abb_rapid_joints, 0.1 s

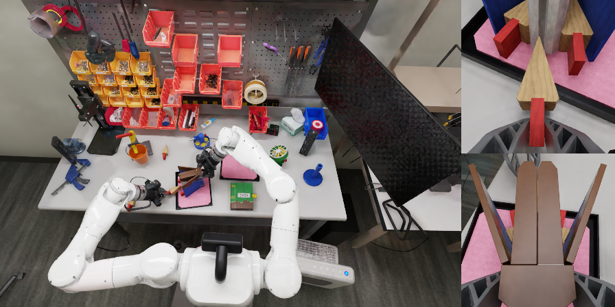R joints 19 -85 -22 -53 65 15 72, 453 152 123, -20 55 -81, 94 35 1, 44. L joints 11 13 -4 -110 -50 26 -54, 367 323 37, 35 -49 -80, -81 -59 0, 10. Camera -113 -34 1198, 54 3 -84, 7 -100 1
T_ROB_R: MoveAbsJ [18.7,-85.5,-22.2,-53.5,64.9,15.3,71.5], vmax, fine, tool0;
T_ROB_R: g_MoveTo 44.0;
T_ROB_L: MoveAbsJ [11.2,13.2,-3.9,-109.7,-49.6,26.4,-53.9], vmax, fine, tool0;
T_ROB_L: g_MoveTo 9.7;

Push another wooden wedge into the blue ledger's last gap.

T_ROB_R: MoveAbsJ [18.8,-85.6,-22.1,-53.2,64.9,15.3,71.7], vmax, fine, tool0;
T_ROB_R: g_MoveTo 0.0;
T_ROB_L: MoveAbsJ [11.1,12.9,-3.9,-110.4,-49.9,26.9,-53.1], vmax, fine, tool0;
T_ROB_L: g_MoveTo 0.0;
